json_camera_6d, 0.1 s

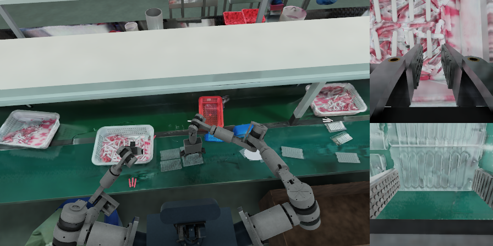R 47 209 1378, 2 56 83, 98 -16 9, 81. L -284 172 1342, 1 15 99, 100 -3 -1, 22. Camera 1295, -1 -56 -83
{"right": {"position": [0.047, 0.209, 1.378], "rotation": [-0.183, -0.813, 0.553, 0.983, -0.163, 0.086], "gripper": 0.081}, "left": {"position": [-0.284, 0.172, 1.342], "rotation": [-0.026, -0.988, 0.151, 1.000, -0.028, -0.010], "gripper": 0.022}}

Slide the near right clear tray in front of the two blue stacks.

{"right": {"position": [0.046, 0.215, 1.386], "rotation": [-0.184, -0.812, 0.555, 0.983, -0.166, 0.083], "gripper": 0.081}, "left": {"position": [-0.285, 0.174, 1.350], "rotation": [-0.028, -0.988, 0.152, 1.000, -0.028, 0.003], "gripper": 0.022}}
